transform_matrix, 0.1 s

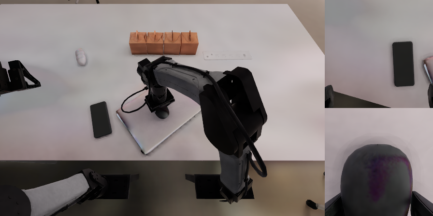R 320 11 43, -2 -2 -100, 48 -88 0, 65. L 251 388 300, 39 11 -91, 30 -95 1, 98. Camera 59 2 583, 43 0 -90, 0 -100 0
right matrix: 0.877 0.481 -0.021 0.320 0.481 -0.877 -0.016 0.011 -0.026 0.004 -1.000 0.043; gripper: 0.065
left matrix: 0.870 0.302 0.390 0.251 0.280 -0.953 0.114 0.388 0.406 0.010 -0.914 0.300; gripper: 0.098

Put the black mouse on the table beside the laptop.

right matrix: 0.921 0.389 -0.014 0.318 0.389 -0.921 -0.006 -0.052 -0.015 0.000 -1.000 0.071; gripper: 0.059
